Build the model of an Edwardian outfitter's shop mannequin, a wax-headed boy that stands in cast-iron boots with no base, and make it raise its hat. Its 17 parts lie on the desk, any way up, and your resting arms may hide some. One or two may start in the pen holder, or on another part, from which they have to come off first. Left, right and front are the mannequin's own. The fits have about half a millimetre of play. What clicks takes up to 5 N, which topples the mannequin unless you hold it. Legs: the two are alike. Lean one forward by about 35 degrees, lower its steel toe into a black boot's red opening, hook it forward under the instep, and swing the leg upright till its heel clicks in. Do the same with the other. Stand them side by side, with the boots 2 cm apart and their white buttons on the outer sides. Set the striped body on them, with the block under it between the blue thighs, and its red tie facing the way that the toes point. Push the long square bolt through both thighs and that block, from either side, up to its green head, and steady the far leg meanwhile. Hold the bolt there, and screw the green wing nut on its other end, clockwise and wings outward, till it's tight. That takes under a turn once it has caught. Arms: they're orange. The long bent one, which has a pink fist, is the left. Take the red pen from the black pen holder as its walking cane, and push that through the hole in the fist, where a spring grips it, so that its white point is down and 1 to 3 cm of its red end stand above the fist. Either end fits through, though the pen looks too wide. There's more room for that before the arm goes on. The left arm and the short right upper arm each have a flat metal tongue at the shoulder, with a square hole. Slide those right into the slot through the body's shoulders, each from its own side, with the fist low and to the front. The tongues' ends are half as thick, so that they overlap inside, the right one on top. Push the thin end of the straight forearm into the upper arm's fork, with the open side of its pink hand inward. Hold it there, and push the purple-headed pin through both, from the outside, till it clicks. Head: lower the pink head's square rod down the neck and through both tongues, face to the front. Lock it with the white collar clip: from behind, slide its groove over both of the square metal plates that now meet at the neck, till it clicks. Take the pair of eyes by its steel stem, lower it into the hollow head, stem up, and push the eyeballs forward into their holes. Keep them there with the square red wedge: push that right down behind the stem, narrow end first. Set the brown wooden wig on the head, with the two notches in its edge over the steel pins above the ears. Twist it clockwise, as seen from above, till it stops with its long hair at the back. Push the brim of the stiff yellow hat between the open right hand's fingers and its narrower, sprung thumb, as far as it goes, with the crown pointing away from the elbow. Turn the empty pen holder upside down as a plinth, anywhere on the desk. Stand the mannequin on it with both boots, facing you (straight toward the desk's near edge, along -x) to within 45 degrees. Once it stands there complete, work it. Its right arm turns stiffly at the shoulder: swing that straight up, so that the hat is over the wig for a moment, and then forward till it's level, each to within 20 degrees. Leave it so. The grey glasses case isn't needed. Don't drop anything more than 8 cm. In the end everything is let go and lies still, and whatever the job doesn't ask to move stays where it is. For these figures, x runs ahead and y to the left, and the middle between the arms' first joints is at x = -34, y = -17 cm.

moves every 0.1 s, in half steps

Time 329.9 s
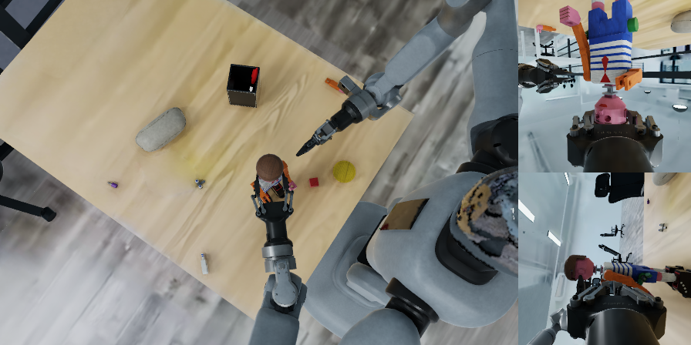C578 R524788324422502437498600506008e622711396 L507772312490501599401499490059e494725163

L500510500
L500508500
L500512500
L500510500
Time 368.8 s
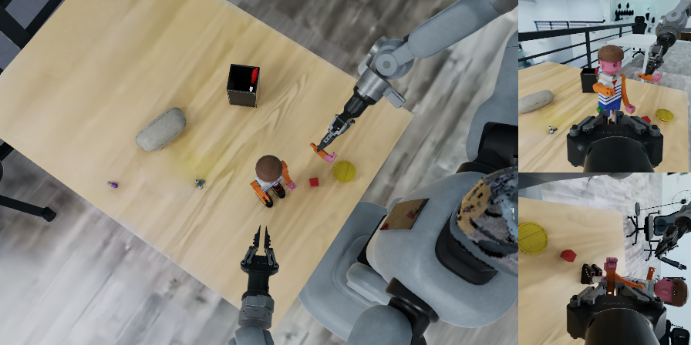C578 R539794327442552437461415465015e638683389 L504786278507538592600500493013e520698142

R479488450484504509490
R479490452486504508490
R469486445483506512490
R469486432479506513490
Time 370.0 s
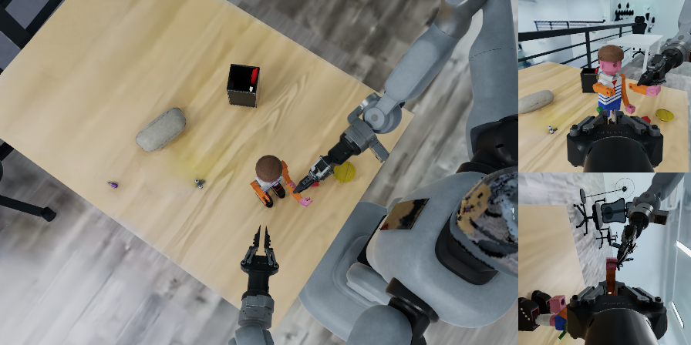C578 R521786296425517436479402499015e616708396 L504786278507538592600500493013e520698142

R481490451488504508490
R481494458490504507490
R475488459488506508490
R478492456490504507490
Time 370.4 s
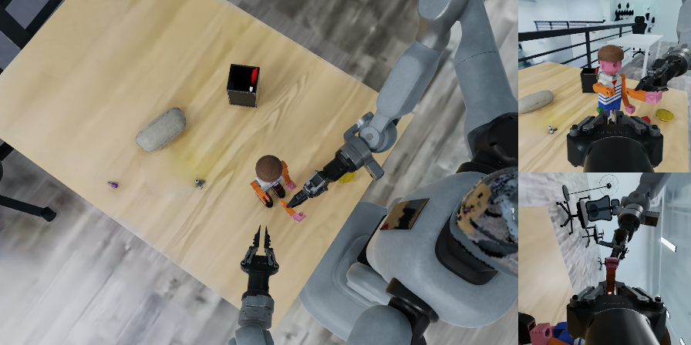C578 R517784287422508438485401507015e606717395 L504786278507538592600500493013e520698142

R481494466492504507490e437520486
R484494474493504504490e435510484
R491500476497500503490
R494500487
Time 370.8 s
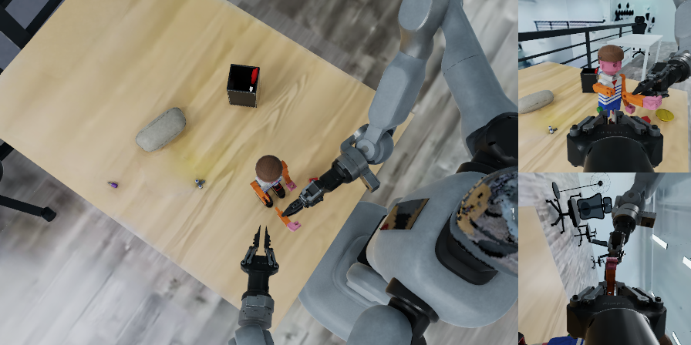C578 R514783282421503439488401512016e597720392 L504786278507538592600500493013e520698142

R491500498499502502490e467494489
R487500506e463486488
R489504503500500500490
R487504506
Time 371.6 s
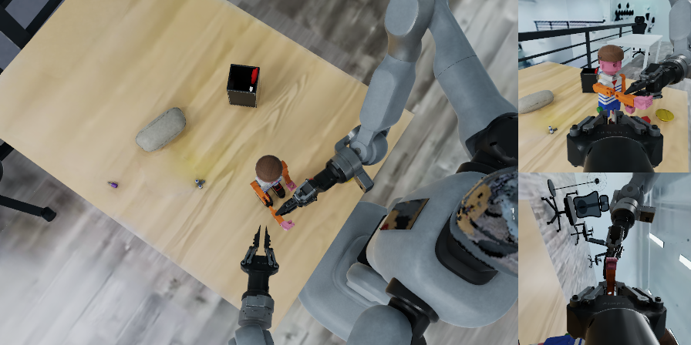C578 R510783283420501440489401513015e588717389 L504786278507538592600500493013e520698142

hold
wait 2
R498502507
R495504510501502502490
R494504514
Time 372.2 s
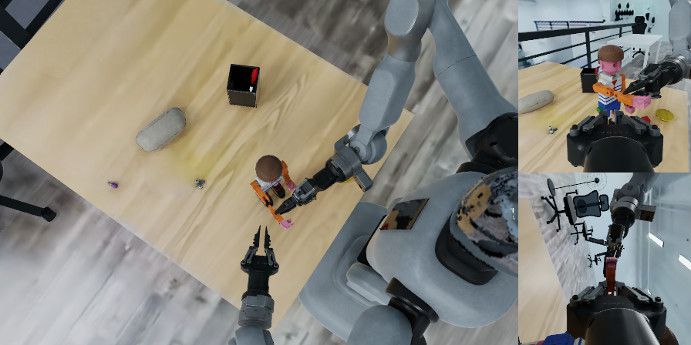C578 R510784284419500441490401513015e588717389 L504786278507538592600500493013e520698142

R494504514502502501490e483486493
R495504512e478482490
R497504503
hold
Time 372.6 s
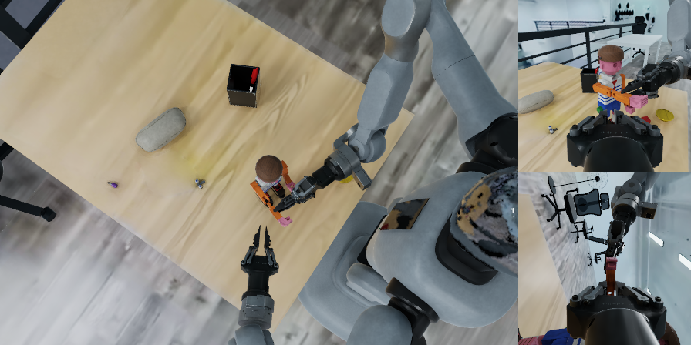C578 R509784285419500441490401513015e586715388 L504786278507538592600500493013e520698142

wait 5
R501500502
R501500502500502500490
hold
Re493496496
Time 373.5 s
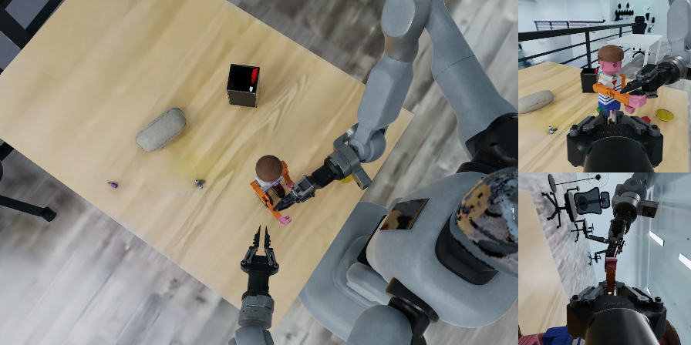C578 R509785286418500442491401512015e585715388 L504786278507538592600500493013e520698142

Re493494496
R503500497
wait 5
R497500505
R493502511
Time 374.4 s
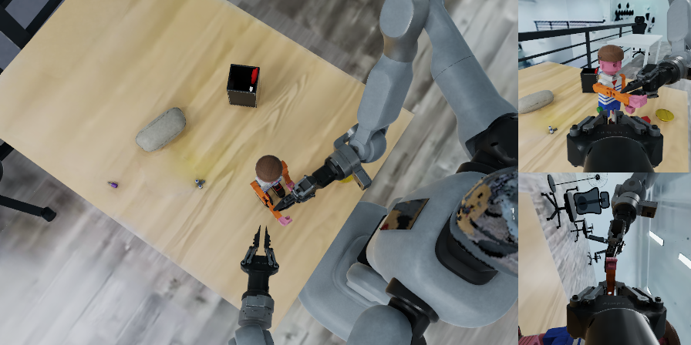C578 R509784286419500442490401513015e584714388 L504786278507538592600500493013e520698142

R489502514
R490502516e490488495
R491502513e485486492
R492504509
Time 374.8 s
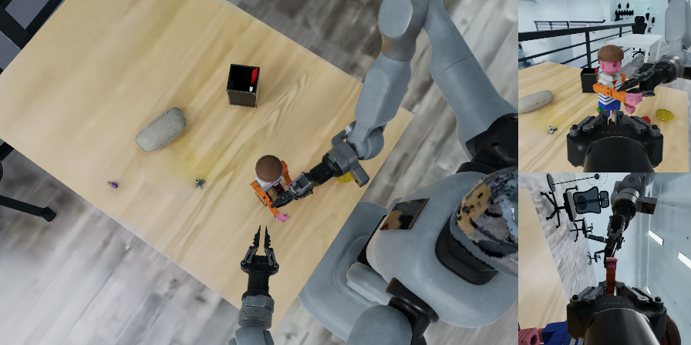C578 R508785288419500442491401513015e583713387 L504786278507538592600500493013e520698142

R491504511
R491502511
R494502508
R497502505
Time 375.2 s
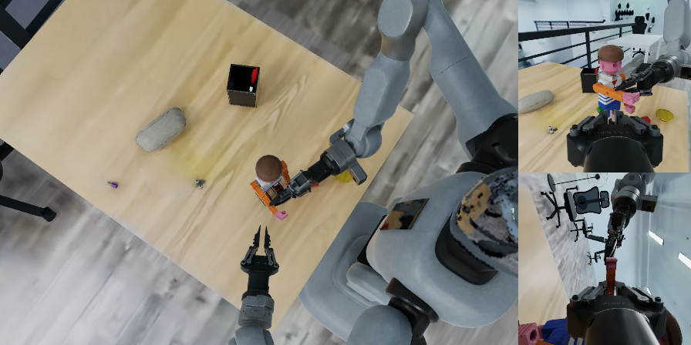C578 R506785289419500442491401513015e583712387 L504786278507538592600500493013e520698142

R497502505
R497502503
R497502503
R499500502
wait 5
R499500502501500498490
R499500502503500495490
R499500502499500502490
R497500503495502510490
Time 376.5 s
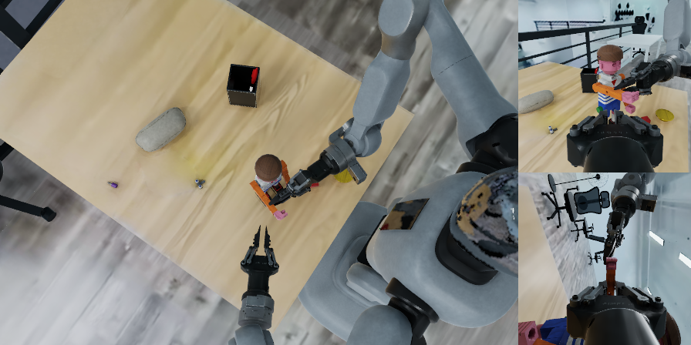C578 R506784290419499442491401513015e583711387 L504786278507538592600500493013e520698142

R497504503500500500490
R497504503506498492490e489466493
R497498503503500497490e487476491
R501502502499500502490
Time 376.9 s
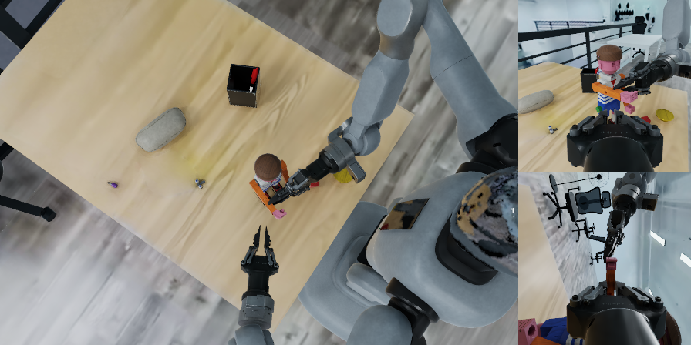C578 R506784290419501441490401512015e581709386 L504786278507538592600500493013e520698142

R501504502
R499504502
hold
hold
R497502503500504500490
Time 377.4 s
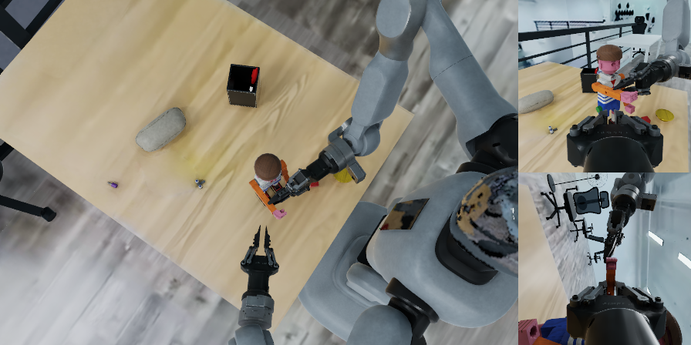C578 R506785290419500442491401513015e581711386 L504786278507538592600500493013e520698142

R496502501498506501490
hold
hold
hold
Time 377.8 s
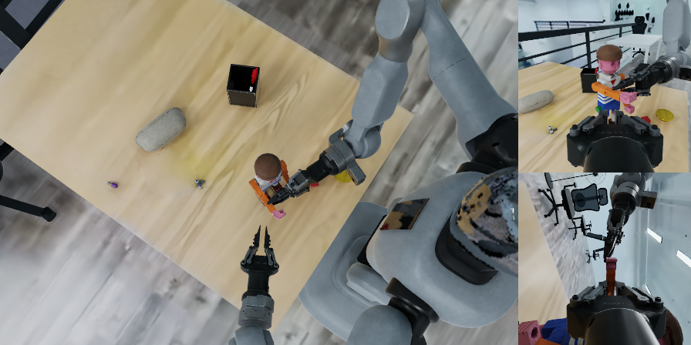C578 R505785290418499443491401514015e581712386 L504786278507538592600500493013e520698142

hold
L473512508500490500517
L444522517500480500517
L434530516498476499512
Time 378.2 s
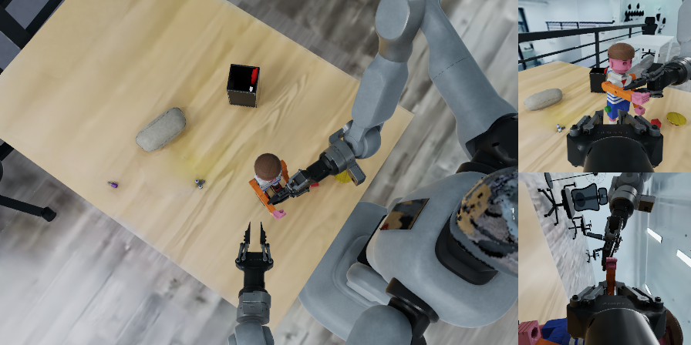C578 R505785290417499443491401514015e581712386 L497788281498538593600500502027e518701143

L452524508498484499500
L453522510498484499500
L438526515496478499500
L432528518496476499500
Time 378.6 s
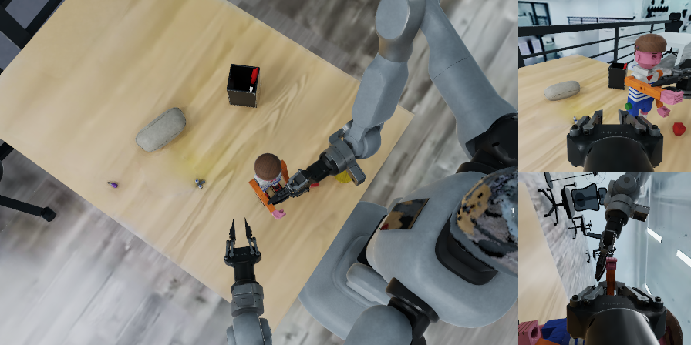C578 R505785290417499444491401514016e581712386 L486793284486540590599499516029e514707145

L453518512498484499500
L452518513498484499500
L436524515498478501500
L430526519498476501500
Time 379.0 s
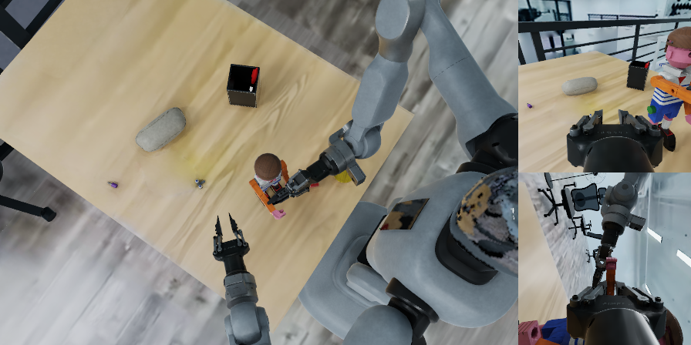C578 R505785290417499444491401514016e581712386 L475798287474542587595498530029e509713147

L453520510498484499500
L451518511498484501500
L435524513498478501500
L430528519498478499500
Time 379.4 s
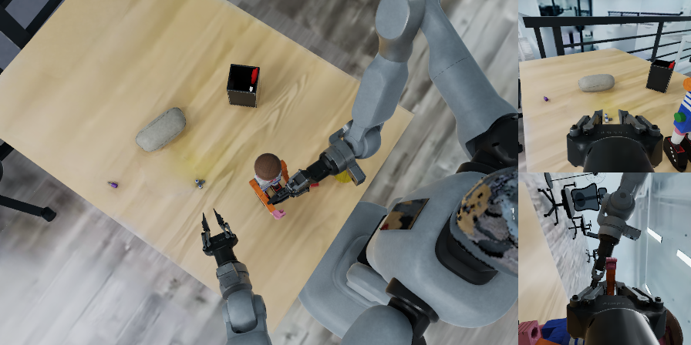C578 R505785290417499444491401514016e581712386 L465803290463543582590498542029e505720151

L451518511498484499500
L448518509498484501500
L437524513498478501500
L428526518498476499500e484560530
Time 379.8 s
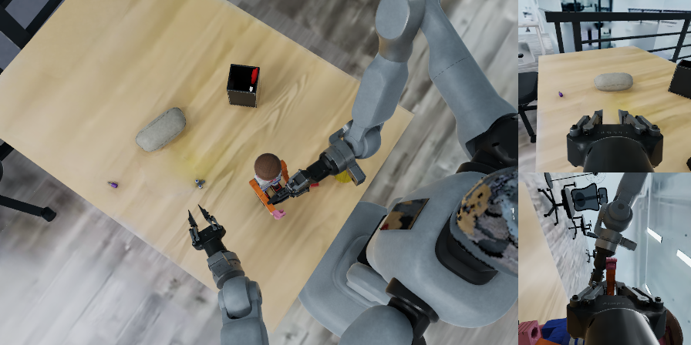C578 R505785290417499444491401514016e581712386 L454807294452545576584498555029e501728156

L451518511498484499500e493546519
L448520507498482499500
L436528511496478499500
L430526519498476501500
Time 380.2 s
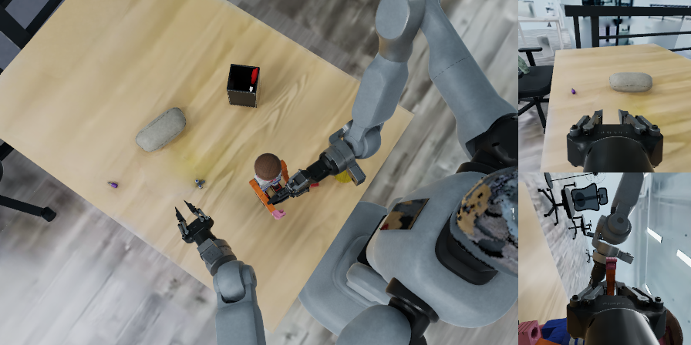C578 R505785290417499444491401514016e581712386 L443812297443547567575498566029e498738162

L447516510498484501500
L448520509498484499500
L434524511498478499500
L430526517498476499500
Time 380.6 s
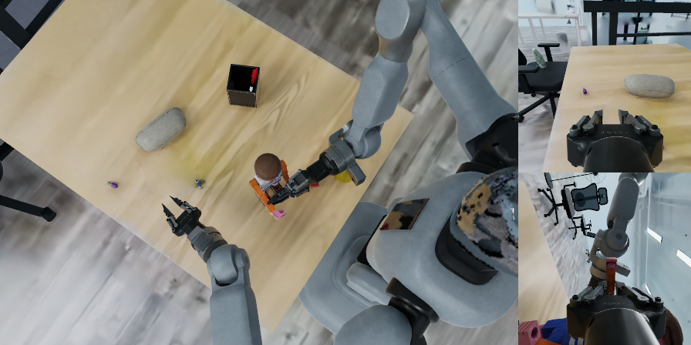C578 R505785290417499444491401514016e581712386 L432816300435548558566498575029e495746170

L446518508496482501500e496542537
L446518508496482501500e499544538
L438528510498478499500
L429530513498476499500
